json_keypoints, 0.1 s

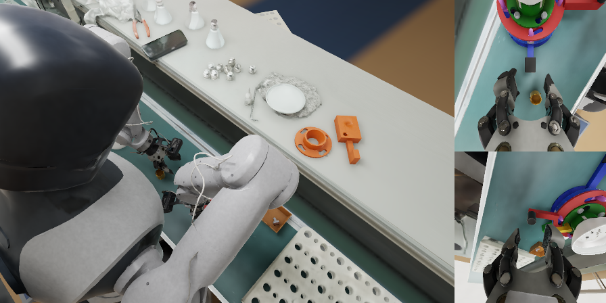R 230 -52 142, 0 1 -100, 81 58 0, 47. L 292 172 110, 26 -55 -79, -90 -43 1, 51. Camera 64 -334 1065, 38 35 -85, 68 -74 0
{"right": {"points": [229.9, -53.3, 262.5, 202.2, -72.2, 142.4, 256.9, -32.8, 142.5]}, "left": {"points": [261.2, 238.1, 205.2, 260.3, 156.4, 110.4, 324.6, 187.4, 110.0]}}

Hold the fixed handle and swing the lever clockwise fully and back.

{"right": {"points": [230.0, -53.6, 255.2, 202.0, -72.5, 135.2, 256.9, -32.9, 135.2]}, "left": {"points": [261.1, 238.0, 205.3, 259.9, 156.2, 110.4, 325.1, 187.5, 110.1]}}
